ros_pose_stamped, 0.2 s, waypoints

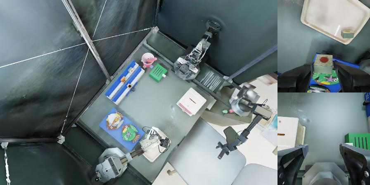R -5 -307 229, -1 57 -82, 100 0 -1, 61. L -80 169 162, 19 6 -98, -34 94 -1, 38. Camera -40 195 1511, 14 -17 -97, -78 -62 -1
right_pose: {position: {x: -0.0048, y: -0.3066, z: 0.2293}, orientation: {x: -0.677, y: -0.674, z: -0.206, w: 0.214}}
right_gripper: {position: 0.0607}
left_pose: {position: {x: -0.0797, y: 0.1686, z: 0.1617}, orientation: {x: -0.173, y: 0.980, z: 0.012, w: 0.101}}
left_gripper: {position: 0.0384}

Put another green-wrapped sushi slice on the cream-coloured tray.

right_pose: {position: {x: -0.0048, y: -0.3066, z: 0.2291}, orientation: {x: -0.677, y: -0.674, z: -0.206, w: 0.214}}
right_gripper: {position: 0.0608}
left_pose: {position: {x: -0.1029, y: 0.1817, z: 0.1361}, orientation: {x: -0.176, y: 0.977, z: 0.020, w: 0.116}}
left_gripper: {position: 0.0275}
